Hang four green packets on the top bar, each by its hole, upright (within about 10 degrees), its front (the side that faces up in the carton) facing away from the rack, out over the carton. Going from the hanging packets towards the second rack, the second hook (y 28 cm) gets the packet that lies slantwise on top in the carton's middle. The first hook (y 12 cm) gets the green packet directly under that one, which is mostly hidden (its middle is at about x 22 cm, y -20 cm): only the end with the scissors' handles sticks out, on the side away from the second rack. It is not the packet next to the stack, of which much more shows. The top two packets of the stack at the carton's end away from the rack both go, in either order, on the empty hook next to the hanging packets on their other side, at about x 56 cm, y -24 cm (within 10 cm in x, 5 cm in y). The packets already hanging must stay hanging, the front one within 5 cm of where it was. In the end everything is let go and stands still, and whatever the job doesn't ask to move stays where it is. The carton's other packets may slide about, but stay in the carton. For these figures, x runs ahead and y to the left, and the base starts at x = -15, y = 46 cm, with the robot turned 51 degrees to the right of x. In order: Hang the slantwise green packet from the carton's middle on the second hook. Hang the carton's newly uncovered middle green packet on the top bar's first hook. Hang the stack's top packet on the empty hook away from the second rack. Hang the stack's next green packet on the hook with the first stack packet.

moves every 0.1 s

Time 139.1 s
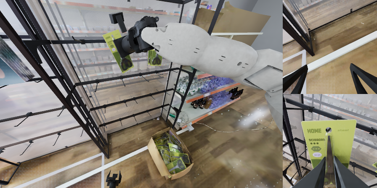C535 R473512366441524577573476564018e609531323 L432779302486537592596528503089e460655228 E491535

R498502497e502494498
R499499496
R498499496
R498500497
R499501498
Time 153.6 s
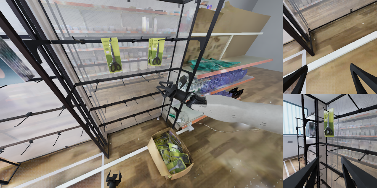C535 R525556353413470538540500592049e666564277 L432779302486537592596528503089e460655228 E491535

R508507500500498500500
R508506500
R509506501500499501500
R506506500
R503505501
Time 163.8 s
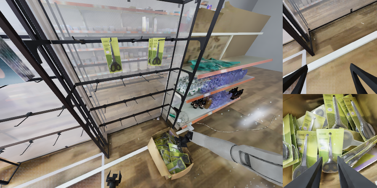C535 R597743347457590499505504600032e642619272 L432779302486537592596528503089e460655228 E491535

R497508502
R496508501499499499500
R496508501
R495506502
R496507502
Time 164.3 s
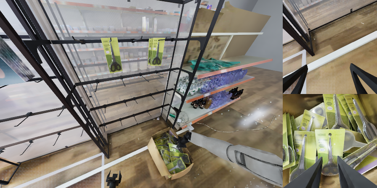C535 R595746347458591498505505600032e638621273 L432779302486537592596528503089e460655228 E491535

R498508501
R497508501
R496508501
R496507501
R497507501500499499500
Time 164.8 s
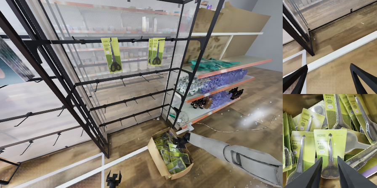C535 R594750347458591497504505600032e635624273 L432779302486537592596528503089e460655228 E491535

R497508502
R497508502
R495508502
R496507501
R497507502500499499500
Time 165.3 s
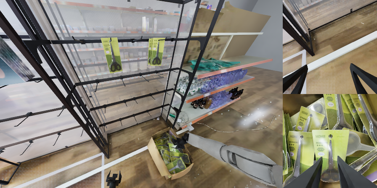C535 R593753347459591497504505600032e632626274 L432779302486537592596528503089e460655228 E491535

R497507502
R496508502
R495508502
R496507502
R497506502
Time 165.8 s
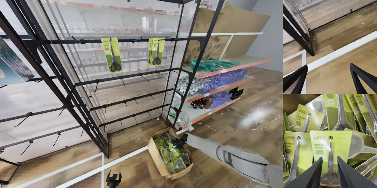C535 R592756347459591496503506600032e628628275 L432779302486537592596528503089e460655228 E491535

R497506502
R497507502
R496508502
R496508501
R497508501
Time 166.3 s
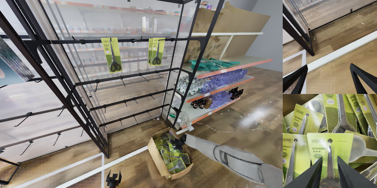C535 R591759347459591496503505600032e625629276 L432779302486537592596528503089e460655228 E491535

R498508501
R498508501
R500500500500500500500
R500500500
hold
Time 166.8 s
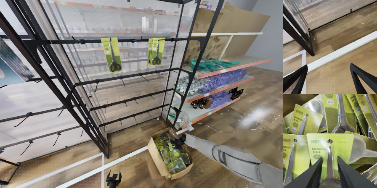C535 R590759348459591496502506600032e624630276 L432779302486537592596528503089e460655228 E491535

R501503499
R500504499
R499505498
R500504499499500500468
R499504499499500500468
R498503500500500500483
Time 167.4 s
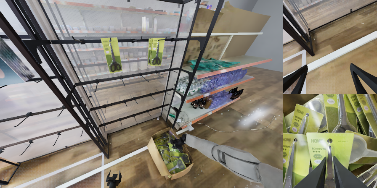C535 R591759347458591495502507600015e624630276 L432779302486537592596528503089e460655228 E491535

R498503500500500500485
R498503500500500500485
R498503500500500500485
R487494500
R476485501
R469479502
R472478503
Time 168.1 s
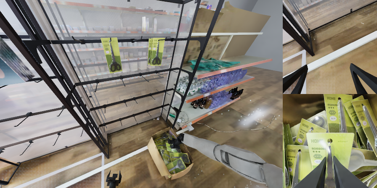C535 R580754346459591494501507600015e627628276 L432779302486537592596528503089e460655228 E491535

R475477503
R478475504
R485463505
R487452505
R494443507
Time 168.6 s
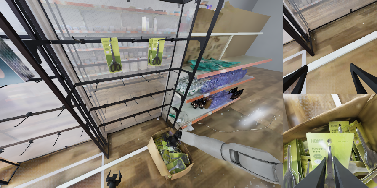C535 R569737345458591493501508600015e636621275 L432779302486537592596528503089e460655228 E491535

R501441507
R504440506
R503441504
R502464503
R502487503
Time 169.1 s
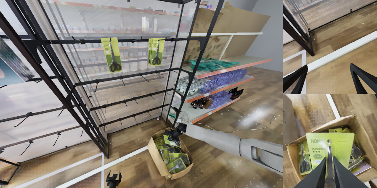C535 R570712348458591495502506600015e649609274 L432779302486537592596528503089e460655228 E491535

R504501502
R500504498
R499502499
hold
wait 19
R498485500503500501490
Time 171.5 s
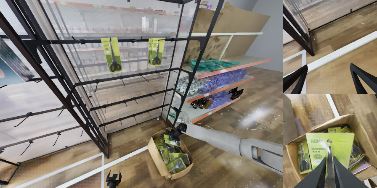C535 R570712348458591495502506600015e650608274 L432779302486537592596528503089e460655228 E491535

R497468498506501502490
R495458497506501504490
R502457500506503503490
R501460500505504503490
R496460497504504504490
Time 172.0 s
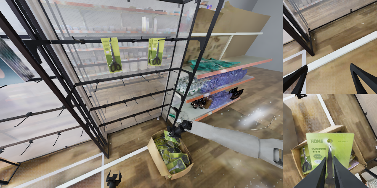C535 R566691347452588506506497600015e658600270 L432779302486537592596528503089e460655228 E491535

R495461498503504505490
R494461499503504505490
R495461500503505504490
R494461500502505505490
R492461500502505506490
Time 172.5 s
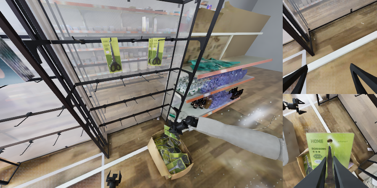C535 R562670347445582514515494599015e664592266 L432779302486537592596528503089e460655228 E491535

R492462501502506505490
R492462501502506505490
R491462501501506506490
R491462501501506506490
R491463502501506506490
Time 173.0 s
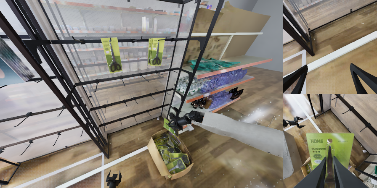C535 R557649349438575522527494596015e668585264 L432779302486537592596528503089e460655228 E491535

R490463502501506506490
R490463503501506506490
R489463503501506506490
R489462504501507506490
R488461504502507507490
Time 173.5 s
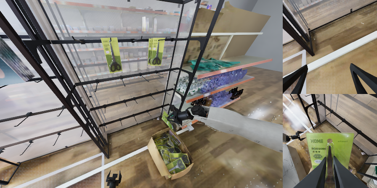C535 R551630350433568530539497592015e669581263 L432779302486537592596528503089e460655228 E491535

R488461504502506507490
R488463504501506506490
R488462505501507507490
R486461506502507507490
R486462505502506507490
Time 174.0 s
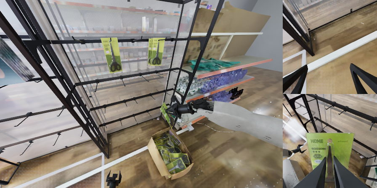C535 R546611353430559540551501586015e669579265 L432779302486537592596528503089e460655228 E491535

R485462505501506507490
R484462505501506507490
R483462505502506507490
R483461505502506508490
R483461506503506508490
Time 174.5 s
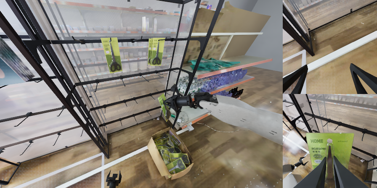C535 R539591356430550550561507579015e666581269 L432779302486537592596528503089e460655228 E491535

R483461506503506508490e491504516
R482462506503505507490e490504519
R483458507504505507490
R482459507504506508490
R481459506504506508490
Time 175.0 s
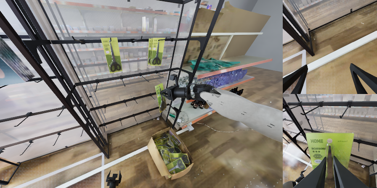C535 R533575360431541560569511572015e661584277 L432779302486537592596528503089e460655228 E491535

R480460506504505507490
R480459507505505507490
R480459508506505507490e479504527
R480460508506505507490e478502528
R481458508507505506490
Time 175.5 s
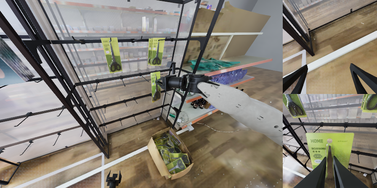C535 R523554364435527571575513564015e650587291 L432779302486537592596528503089e460655228 E491535

R481460509508505506490
R480461509509504505490
R481463510510505504490
R481466511511504503490
R481467510511503502490
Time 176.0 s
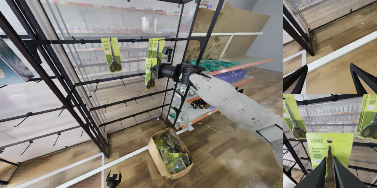C535 R515536369440511579580508559015e637588302 L432779302486537592596528503089e460655228 E491535

R483470511512503500490
R485471510513503499490
R491483505508502500490
R496493501
hold
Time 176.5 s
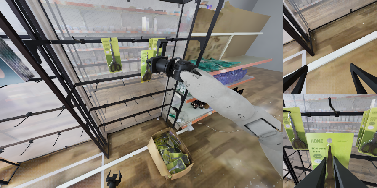C535 R510528372443501582582500557015e629587308 L432779302486537592596528503089e460655228 E491535

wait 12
R500502500
R500502500
hold
R500502500
R500502500
hold
R500502500
hold
hold
R500502500
R498488502497500498490
R496474503493500497490
R495460504493500497490
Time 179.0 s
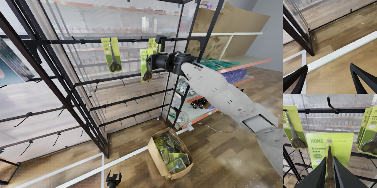C535 R509524373443509582582501557015e627582311 L432779302486537592596528503089e460655228 E491535

R494454502495499497490e488456521
R494460502494499496490e494449517
R495460503492500495490e494444515
R499464506494501496490e496450511
R497469506496500497490e498456507
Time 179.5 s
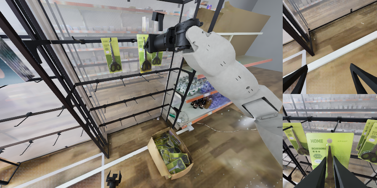C535 R506509375443520580581503558015e622565318 L432779302486537592596528503089e460655228 E491535

R497481505e503467502
R498493505
R500502503
R500504501e504496498
R500503500e504495498
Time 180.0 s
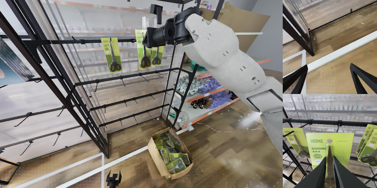C535 R504506376443522579581502558015e623557319 L432779302486537592596528503089e460655228 E491535

hold
hold
hold
hold
R500502500
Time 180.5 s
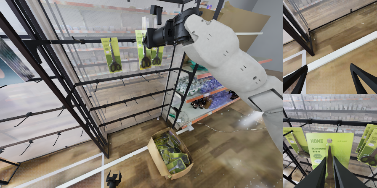C535 R505506376443521580582501558015e624556319 L432779302486537592596528503089e460655228 E491535

R500502500
R500502500
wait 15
R501503502
R502504504
R502505506e511486494
R502506507e513482493
R504501506
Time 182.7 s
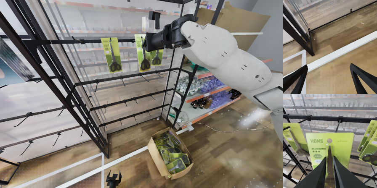C535 R504510378443523579581501559015e626552317 L432779302486537592596528503089e460655228 E491535

R503495504
R501497502e503492498
Re503493498
R502498500
R501498500
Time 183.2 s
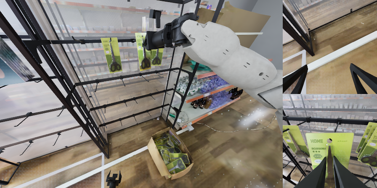C535 R504508379443522579581501558015e628549316 L432779302486537592596528503089e460655228 E491535

hold
R500502500
R500503501
R500502501
R500502500
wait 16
R499503502
R498505504
R497506505
R497507505e503492498
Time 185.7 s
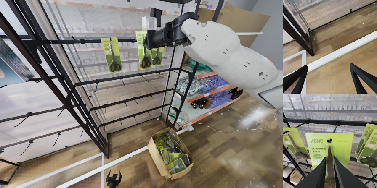C535 R504508380443521580582502558015e628549316 L432779302486537592596528503089e460655228 E491535

R498508505e505490497
R499503504
R499505504
R499507506
R498507506
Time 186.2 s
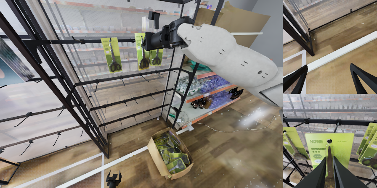C535 R503509382443521580582502558015e628546316 L432779302486537592596528503089e460655228 E491535

R498507507e501495499
R498506508e500493499
R499499508
R499499505
R499501502
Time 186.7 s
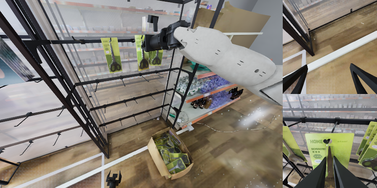C535 R503511386444521580582502557015e628545316 L432779302486537592596528503089e460655228 E491535

R499502500
R499502500
R499503500
R499503500
R500502500
R500502500
R500502501
R500502501
R500502500
R500502500
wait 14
R498501504501502501490
R496500508503503502490
R494500510507506504490
R495503510509508505490
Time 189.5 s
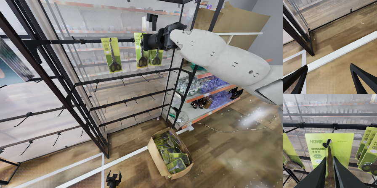C535 R501509389448513584585502552015e626545317 L432779302486537592596528503089e460655228 E491535

R495507505505505503490
R496507504504505503490e496501502
R497502505507506504490e495499502
R498496504508506503490
R497499504507505503490
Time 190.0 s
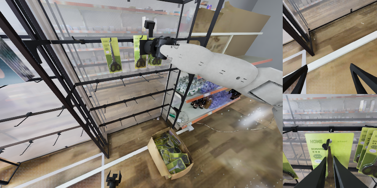C535 R500511392457501590590502543015e623547319 L432779302486537592596528503089e460655228 E491535

R496501505507506504490
R496503505506506504490
R495504502503502502490
R498504501
R501502501
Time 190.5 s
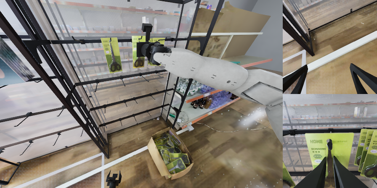C535 R498512392461494592592502539015e619549321 L432779302486537592596528503089e460655228 E491535

hold
hold
hold
hold
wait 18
R500502500500500500535
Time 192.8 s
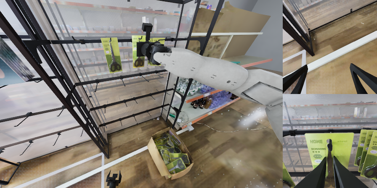C535 R498511392461494592592502539018e619549321 L432779302486537592596528503089e460655228 E491535

R500502500500500500535
R500502500500500500528
R500502500500500500508
R500502500
R500502500
R500502501
R501502498
R502502495
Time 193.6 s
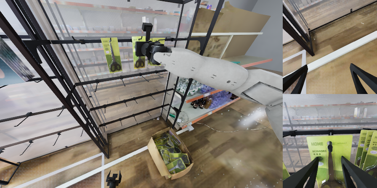C535 R498511392461493592592502539048e620549321 L432779302486537592596528503089e460655228 E491535

R502502493
R503502493
R506501490
R508501486
R513505478500498501500
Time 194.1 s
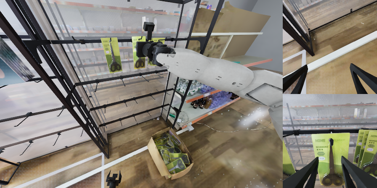C535 R499511386461493592592502540048e623549319 L432779302486537592596528503089e460655228 E491535

R518509473501496501500e530503483
R525519477502492502500e542510474
R528523484504488502500
R526522491503491502500
R527526493502492502500
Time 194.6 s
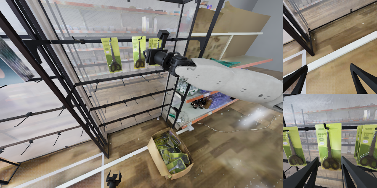C535 R510517377446486583584504555048e641554307 L432779302486537592596528503089e460655228 E491535

R526524488503489502500
R521522488503490502500
R526524492502492502500
R527525490503489502500
R522522490503491502500
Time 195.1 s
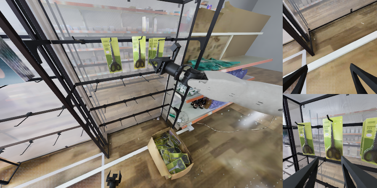C535 R519527370430478568569503572048e656559293 L432779302486537592596528503089e460655228 E491535

R526523493502493502500
R522521489503490502500
R521521490503491502500
R515516497500497501500
R512512498500497500500
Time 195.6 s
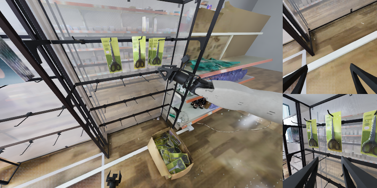C535 R528535366422473557559502581048e664562281 L432779302486537592596528503089e460655228 E491535

R510510495501495501500
R510510495502495501500
R511510498501497501500
R510509499
R507509498500498500500
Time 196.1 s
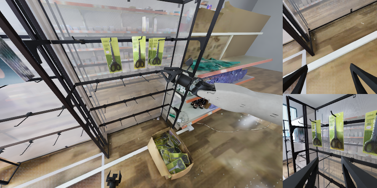C535 R531538363419470550552501585048e667562277 L432779302486537592596528503089e460655228 E491535

R506508498501497500500
R506507498501497501500
R507507499
R504506499
R502503500
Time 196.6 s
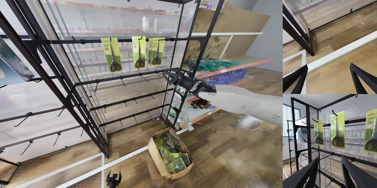C535 R533540362417469547549500587048e668562275 L432779302486537592596528503089e460655228 E491535

hold
R501502501
R500502500
hold
hold
R501502501
R500502501
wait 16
R500502500e500502500
R499505500500499499500e500502500
R498510500500499498500e500503500
R498515501501499496500e499505501
R496520502501499495500e499506501
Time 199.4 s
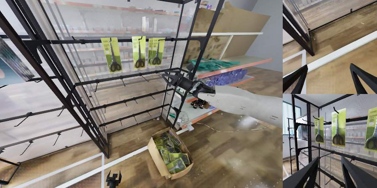C535 R533543362416471546548497587048e668563275 L432779302486537592596528503089e460655228 E491535

R495526503500499494500e498507502
R494528502500498493500e498508502
R493533501500498492500e497510503
R494538501500498491500e497511503
R493540501500498491500e497511503
